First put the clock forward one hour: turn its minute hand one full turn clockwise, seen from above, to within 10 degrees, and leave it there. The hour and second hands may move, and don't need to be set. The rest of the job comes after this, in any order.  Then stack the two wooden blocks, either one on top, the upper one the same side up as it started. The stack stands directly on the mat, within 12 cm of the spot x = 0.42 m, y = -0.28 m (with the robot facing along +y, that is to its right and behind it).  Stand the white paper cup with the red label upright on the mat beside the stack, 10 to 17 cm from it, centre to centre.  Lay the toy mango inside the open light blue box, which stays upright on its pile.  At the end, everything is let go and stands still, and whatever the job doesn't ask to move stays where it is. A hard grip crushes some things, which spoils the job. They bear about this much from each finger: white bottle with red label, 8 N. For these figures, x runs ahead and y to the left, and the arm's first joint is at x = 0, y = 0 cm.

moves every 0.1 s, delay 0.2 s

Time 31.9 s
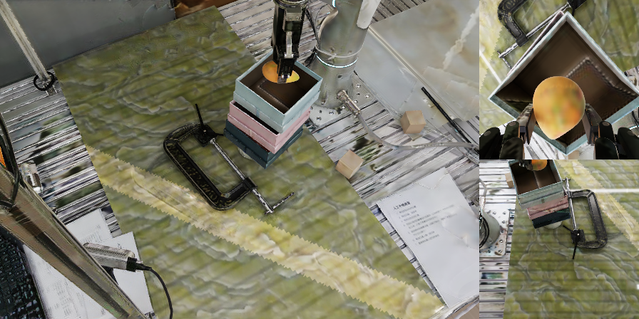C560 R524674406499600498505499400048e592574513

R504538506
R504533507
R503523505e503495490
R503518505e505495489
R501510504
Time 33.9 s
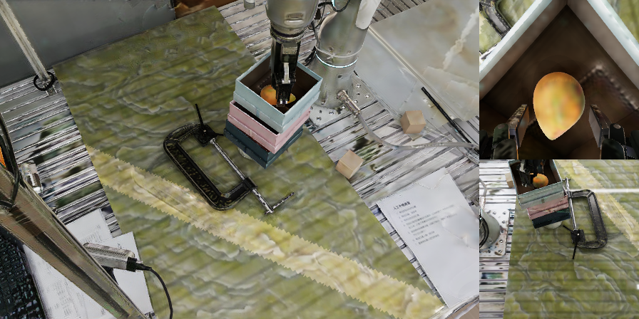C560 R525693408500600500507500400061e592571509

R500494501
R500488500
R498473497
R498461497
R497450491e511504502
R497446488e508501498
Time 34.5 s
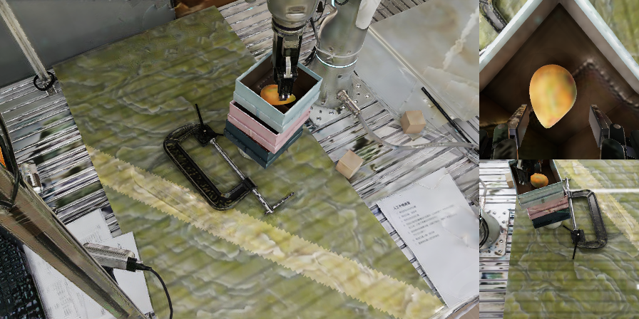C560 R526688410501600502507502400061e593572509

R501453475498497499527
R505461465498494497527
R514479452500491493527
R520492443501489491515
R537501450502487489500
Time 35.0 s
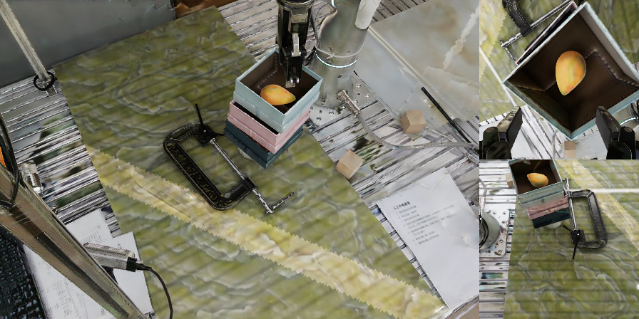C560 R528668400504600501512500401080e590569505

R550503459503486489500
R560503471503486491500
R566505479503486491500
R560517490504486491500
R551528496505486491500
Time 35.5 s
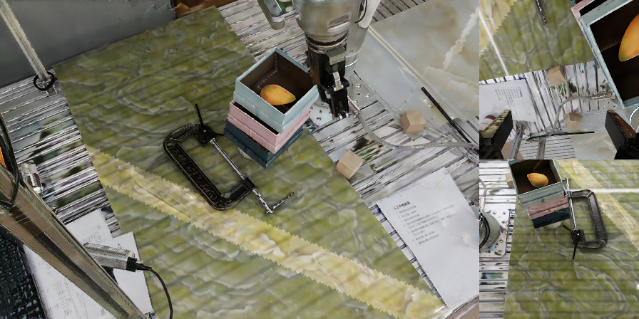C560 R550669381521597507533500406088e575560489

R537547506506487491500
R527560513507487492500
R521569521509488492500
R520571522509488492500
R518571523509488492500
